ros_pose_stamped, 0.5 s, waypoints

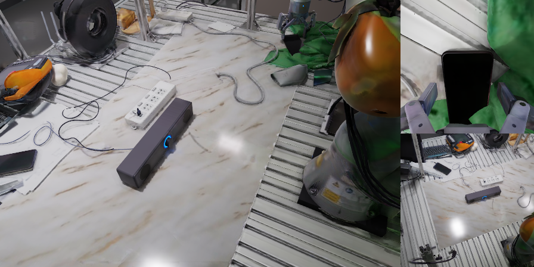R 309 -637 21, -2 3 -100, -86 -52 0, 87. Camera 118 495 654, 34 -57 -74, -88 -47 -5
pose: {position: {x: 0.3091, y: -0.6367, z: 0.0213}, orientation: {x: -0.871, y: 0.491, z: 0.016, w: 0.008}}
gripper: {position: 0.0871}

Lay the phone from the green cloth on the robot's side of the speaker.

pose: {position: {x: 0.3095, y: -0.6373, z: 0.0060}, orientation: {x: -0.871, y: 0.492, z: 0.016, w: 0.007}}
gripper: {position: 0.0874}
